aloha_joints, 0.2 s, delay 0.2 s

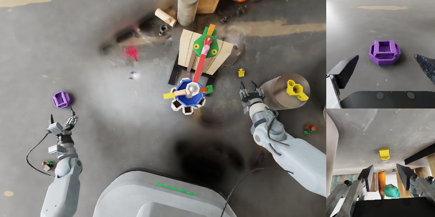R joints -23 49 -69 68 -101 -17 -19, 546 -228 68, 77 20 -61, -25 97 0, 47. L joints 93 -73 -48 -58 -37 -32 4, 215 617 62, 76 55 -34, 59 -81 -1, 101. Camera 289 69 967, 5 7 -100, 23 -97 -5
[1.618, -1.272, -0.845, -1.005, -0.649, -0.559, 0.067, 1.00, -0.408, 0.848, -1.203, 1.184, -1.762, -0.298, -0.336, 0.46]

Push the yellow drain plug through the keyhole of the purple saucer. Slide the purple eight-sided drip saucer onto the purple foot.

[1.573, -1.263, -0.840, -0.941, -0.653, -0.575, 0.087, 1.00, -0.411, 0.878, -1.202, 1.127, -1.759, -0.301, -0.307, 0.46]
